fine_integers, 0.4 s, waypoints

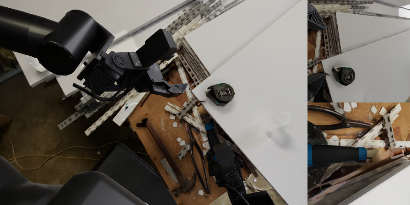R 342 -131 30, 41 31 -86, 80 -57 18, 41. L 397 122 294, 62 -34 -71, -48 -88 0, 84. Camera 169 23 943, 18 15 -97, 63 -78 0
34167,-13060,3039,-25937,-14090,-8163,4150,39743,12221,29416,26576,-6809,11010,8426

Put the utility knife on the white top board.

33245,-12986,4047,-25942,-14075,-8161,2046,39748,12235,29415,26579,-6814,11003,8390
